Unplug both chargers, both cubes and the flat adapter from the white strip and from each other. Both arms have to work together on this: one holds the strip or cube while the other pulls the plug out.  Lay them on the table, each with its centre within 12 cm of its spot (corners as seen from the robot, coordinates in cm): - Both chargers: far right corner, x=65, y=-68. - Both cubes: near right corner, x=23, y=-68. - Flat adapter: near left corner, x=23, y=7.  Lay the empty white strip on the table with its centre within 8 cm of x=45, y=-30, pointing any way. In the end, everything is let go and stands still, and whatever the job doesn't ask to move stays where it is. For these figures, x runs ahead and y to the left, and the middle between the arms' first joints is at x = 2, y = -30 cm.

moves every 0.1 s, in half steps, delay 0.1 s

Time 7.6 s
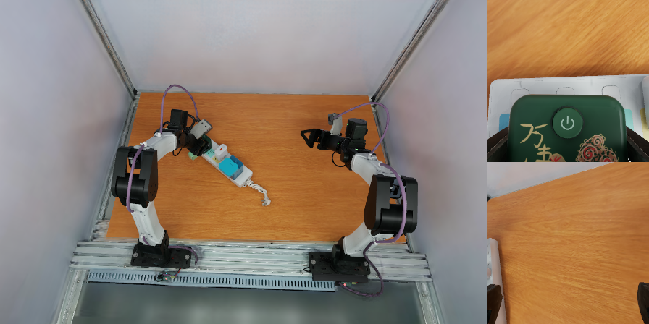C561 R564712396444548568580552530093 L462734401543581539568500427057

R421470476538454502500 L540482498502572494490
R421478472536456502500 L536482496502572492490
R420488470534456502500 L534482490500570492490
R420496470532456502500 L531482488500568492490
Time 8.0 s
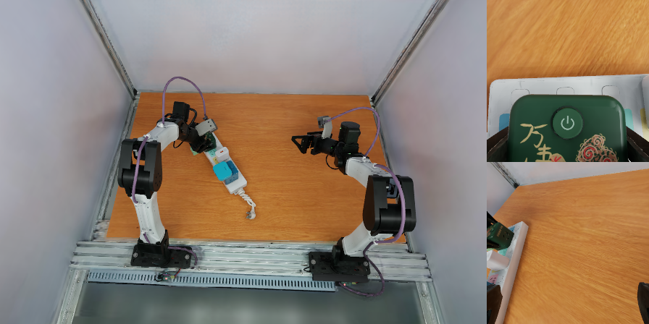C561 R554710392432539562572548550093 L467734403552581525544500410057

R420500470530456503500 L527482487500564492490
R422500470530456503500 L521482483500548492490
R422498468530456503500 L513482479498532492490
R424500466530456503500 L507482480498520492532
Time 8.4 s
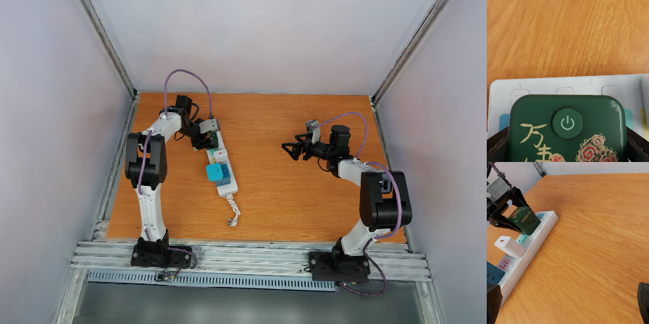C561 R544713388421533552562543566093 L470734404557581512522500402057

R424502464528456503500 L503482486498514492532
R424504464528456503500 L504482490498510492525
R426504462528456503500 L502482496500508494500
R426502464528456505500 L496466498500506494500
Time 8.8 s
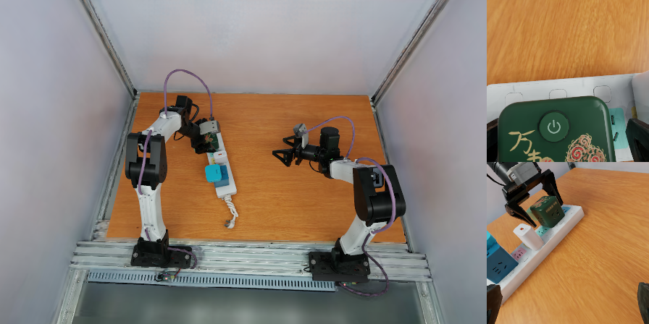C561 R533715384413529540549537579093 L471733402559580508515499401087

R428498465530456505500 L488454495
R432494469528458505500 L476436495
R437488475528460507500 L466420492
R445480483528466507500 L466410492
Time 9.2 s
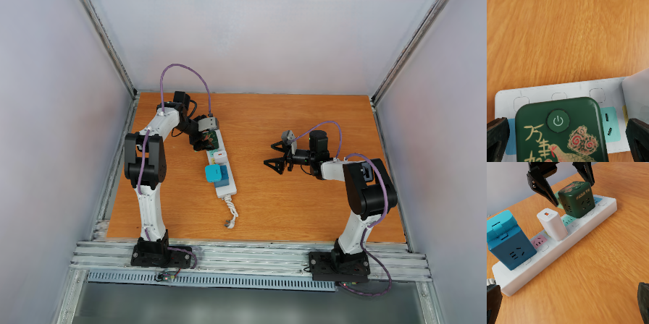C561 R524719378407527526534532589093 L470727402561579507513499401087

R447482483528466507495 L467404474
R445486481526466507495 L468400458498498500500
R447486483524468507500 L471406447
R447490481522468507500 L479428431500496498500
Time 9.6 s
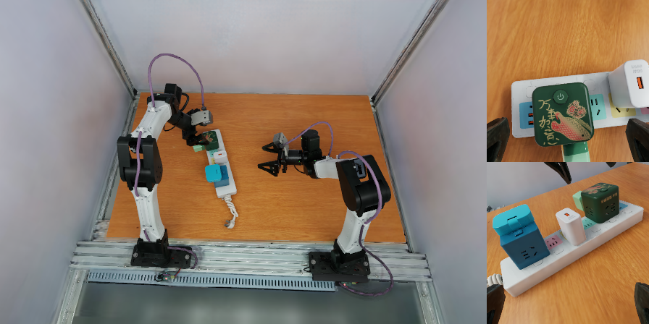C561 R517720375404525516522524595088 L466716400561579506513498401087

R449492478522468507500 L484454417502494496500
R451492478520468505500 L489480404500494496500
R449494476518468505500 L493496406502494496500
R451496474516468505500 L496502418504492494500
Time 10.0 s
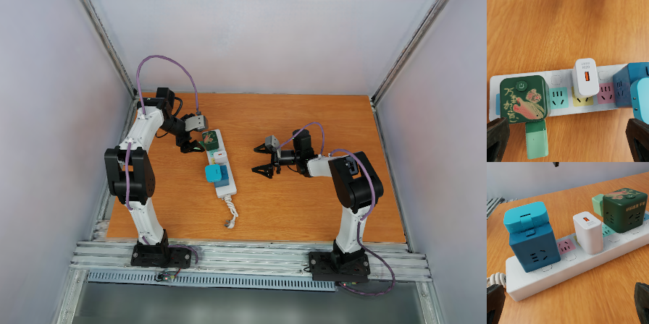C561 R510721373403523506510516598088 L464709387562578506513497401087

R451500474514468505500 L496508422504490494500
R453502472514468505500 L496506426504490494500
R459500474512470505500 L497504438506490494500
R463498476510472506500 L497506446504490496500
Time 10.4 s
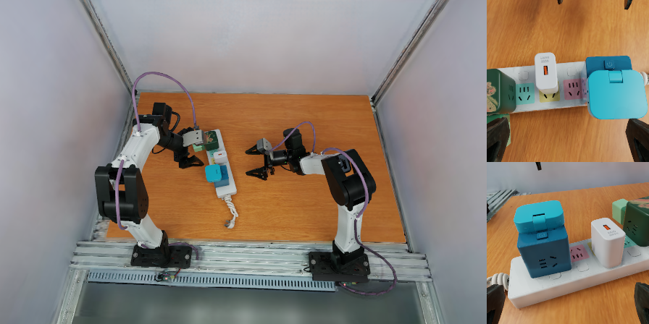C561 R503722370403523496499510600088 L464709373564577507514497401087

R469496480508476506500 L496508456502490496500
R473496481506478504500 L496508466500490496500
R477496481506480504495 L497508472500490496500
R479494483504482506495 L497510476498490498500
